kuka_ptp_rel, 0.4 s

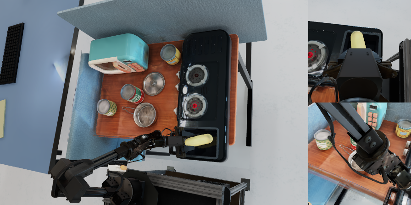R joints -32 8 50 -94 30 134, 193 -222 77, 12 -70 -71, -99 -17 0, 30. Camera 160 -499 892, 17 46 -87, 11 -89 -45

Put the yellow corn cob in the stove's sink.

PTP_REL {A1 0.04, A2 3.68, A3 0.23, A4 -7.07, A5 0.45, A6 8.09}
GRIP(17.7)
